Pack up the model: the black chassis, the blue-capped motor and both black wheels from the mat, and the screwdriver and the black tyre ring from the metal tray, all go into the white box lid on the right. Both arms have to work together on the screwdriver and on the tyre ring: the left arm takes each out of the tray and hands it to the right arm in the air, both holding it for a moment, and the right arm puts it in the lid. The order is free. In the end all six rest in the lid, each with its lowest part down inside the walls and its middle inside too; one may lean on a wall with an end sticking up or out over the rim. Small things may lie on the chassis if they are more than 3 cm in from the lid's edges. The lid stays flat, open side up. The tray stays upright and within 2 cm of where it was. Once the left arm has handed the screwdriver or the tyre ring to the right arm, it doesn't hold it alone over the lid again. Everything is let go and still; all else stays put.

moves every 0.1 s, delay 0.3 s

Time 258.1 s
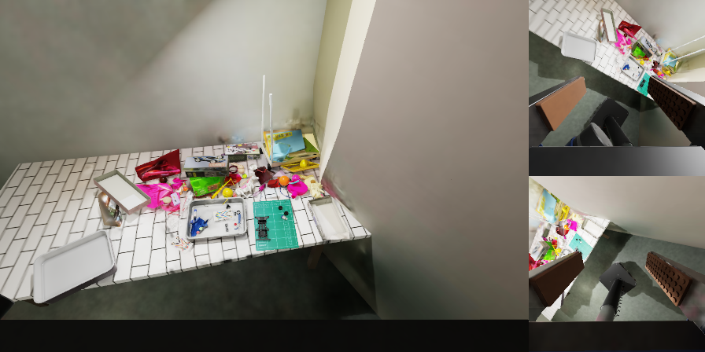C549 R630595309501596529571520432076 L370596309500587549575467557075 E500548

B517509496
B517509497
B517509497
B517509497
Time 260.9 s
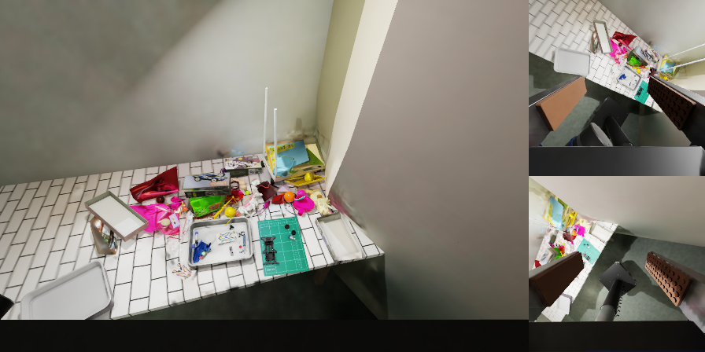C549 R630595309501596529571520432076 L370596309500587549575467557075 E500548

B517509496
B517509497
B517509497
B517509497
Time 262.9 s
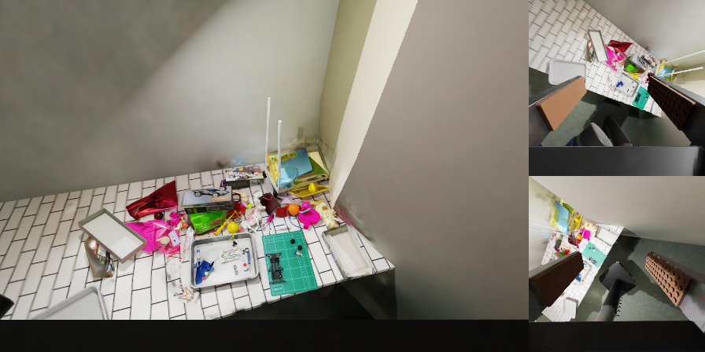C549 R630595309501596529571520432076 L370596309500587549575467557075 E500548

B517509496
B517509496
B517509497
B517509497
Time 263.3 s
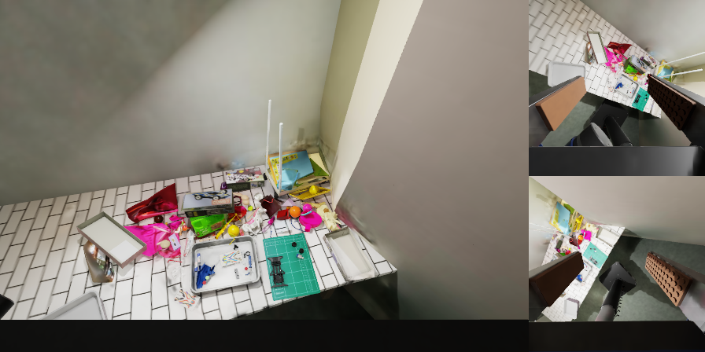C549 R630595309501596529571520432076 L370596309500587549575467557075 E500548

B517509497
B517509497
B517509497
B517509497
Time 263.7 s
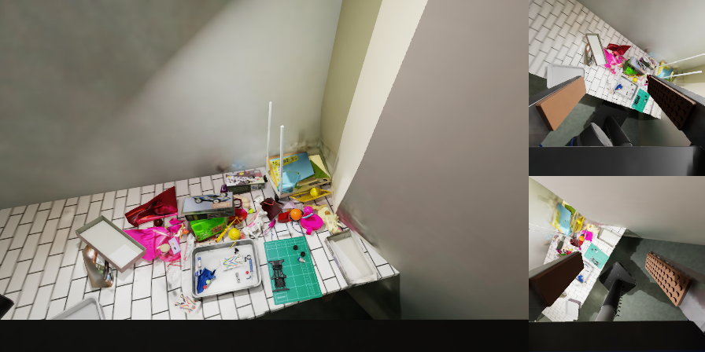C549 R630595309501596529571520432076 L370596309500587549575467557075 E500548

B517509496
B517509496
B517509497
B517509497
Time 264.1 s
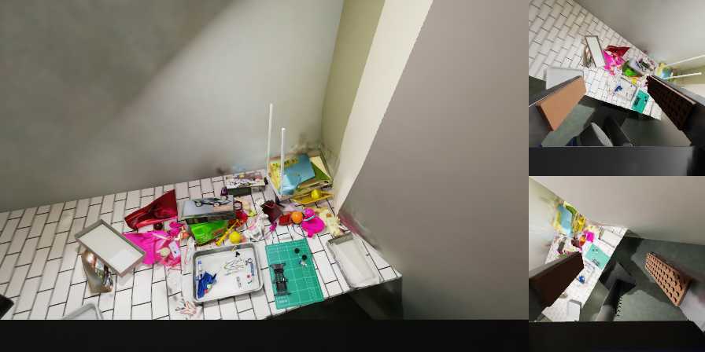C549 R630595309501596529571520432076 L370596309500587549575467557075 E500548

B517509497
B517509497
B517509497
B517509497
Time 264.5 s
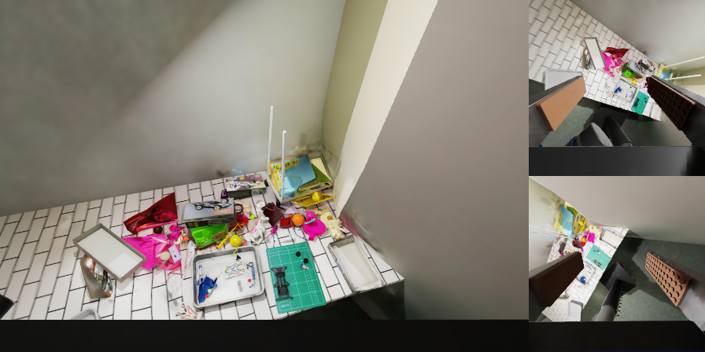C549 R630595309501596529571520432076 L370596309500587549575467557075 E500548

B517509496
B517509496
B517509497
B517509497
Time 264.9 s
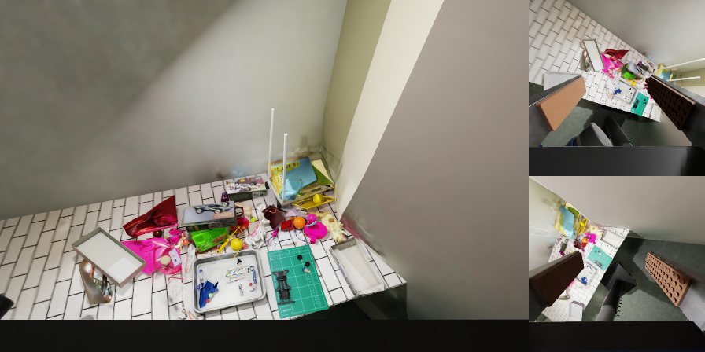C549 R630595309501596529571520432076 L370596309500587549575467557075 E500548

B517509497
B517509497
B517510497
B517510497
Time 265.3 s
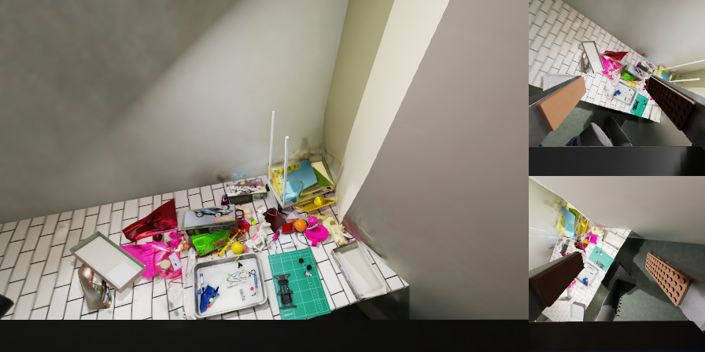C549 R630595309501596529571520432076 L370596309500587549575467557075 E500548

B517510496
B517509496
B517509496
B517509497
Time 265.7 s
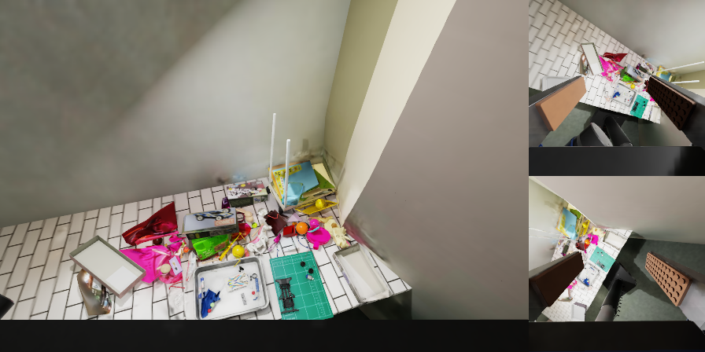C549 R630595309501596529571520432076 L370596309500587549575467557075 E500548

B517509497
B517509497
B517509497
B517509497
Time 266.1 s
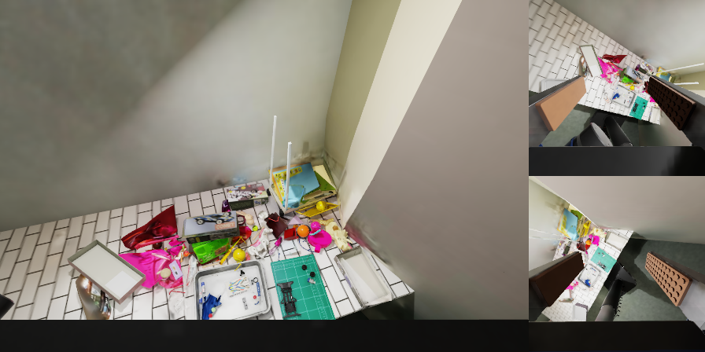C549 R630595309501596529571520432076 L370596309500587549575467557075 E500548

B517509497
B517509496
B517509496
B517509497
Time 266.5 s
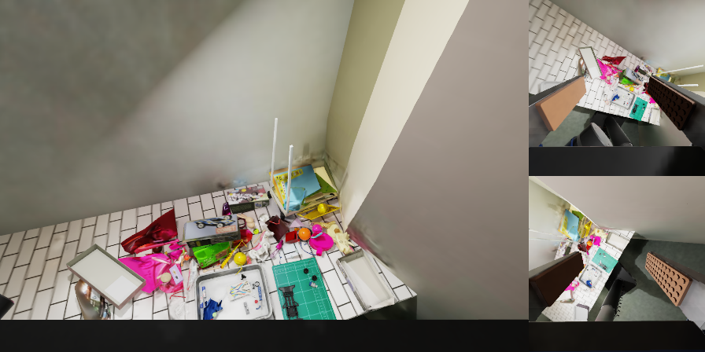C549 R630595309501596529571520432076 L370596309500587549575467557075 E500548

B517509497
B517509497
B517509497
B517509497
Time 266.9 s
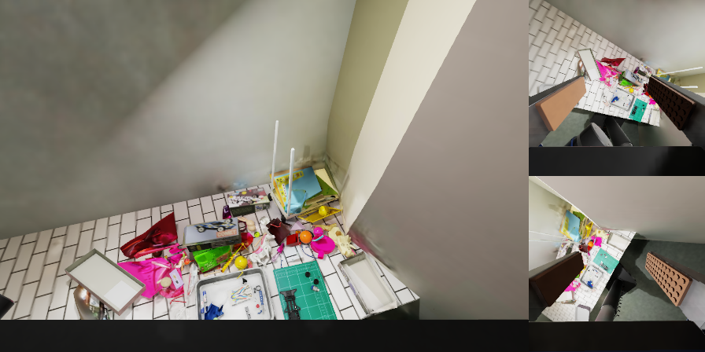C549 R630595309501596529571520432076 L370596309500587549575467557075 E500548

B517509496
B517509496
B517509497
B517509497
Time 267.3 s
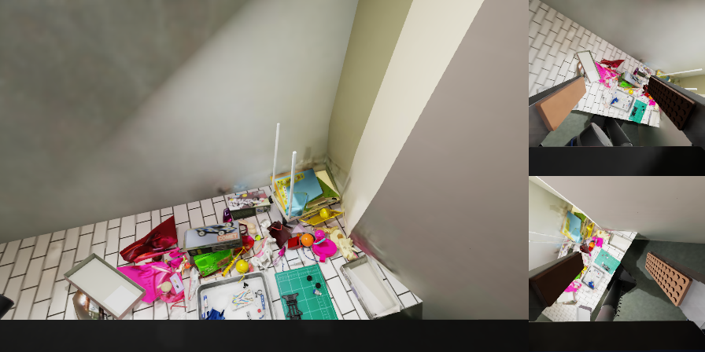C549 R630595309501596529571520432076 L370596309500587549575467557075 E500548

B517509497
B517509497
B513507497
B508505498
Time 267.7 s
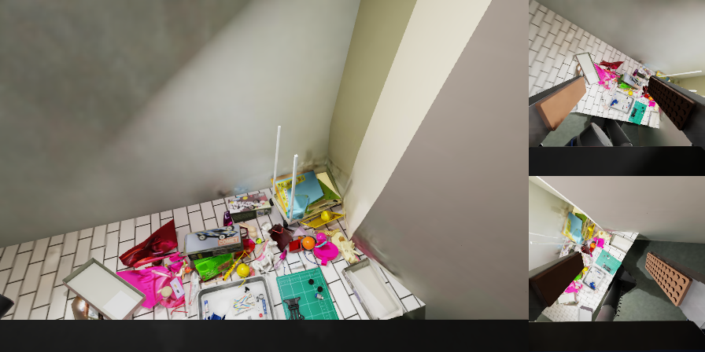C549 R630595309501596529571520432076 L370596309500587549575467557075 E500548

B504503499
hold
hold
hold
